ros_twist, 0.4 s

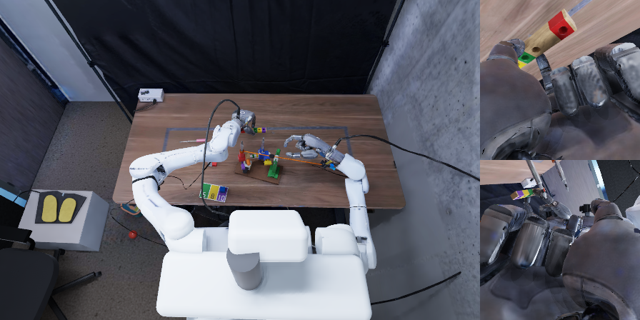R 435 -136 319, -11 91 -41, -95 -21 -22, 25, tips -51 -148 238, -47 -180 238, -25 -147 137, -3 -149 133, 15 -155 126. L 597 0 237, 5 -11 -99, 100 7 4, 19, tips -69 152 225, -70 181 227, -35 153 129, -16 156 127, 5 164 120. Camera -160 41 1321, 48 2 -88, -1 -100 -2

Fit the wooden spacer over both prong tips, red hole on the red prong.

right_twist: {linear: {x: 0.000, y: 0.000, z: 0.000}, angular: {x: 0.00, y: 0.00, z: 0.00}}
right_gripper: {position: 0.027}
right_thumb: {thumb_x: 0.000, thumb_y: 0.000, thumb_z: 0.000}
right_index: {index_x: 0.000, index_y: 0.000, index_z: 0.000}
right_middle: {middle_x: 0.000, middle_y: 0.000, middle_z: 0.000}
right_ring: {ring_x: 0.000, ring_y: 0.000, ring_z: 0.000}
right_little: {little_x: 0.000, little_y: 0.000, little_z: 0.000}
left_twist: {linear: {x: -0.145, y: 0.016, z: 0.148}, angular: {x: 0.02, y: -0.02, z: 0.32}}
left_gripper: {position: 0.000}
left_thumb: {thumb_x: 0.000, thumb_y: 0.000, thumb_z: 0.000}
left_index: {index_x: 0.000, index_y: 0.000, index_z: 0.000}
left_middle: {middle_x: 0.000, middle_y: 0.000, middle_z: 0.000}
left_ring: {ring_x: 0.000, ring_y: 0.000, ring_z: 0.000}
left_little: {little_x: 0.000, little_y: 0.000, little_z: 0.000}
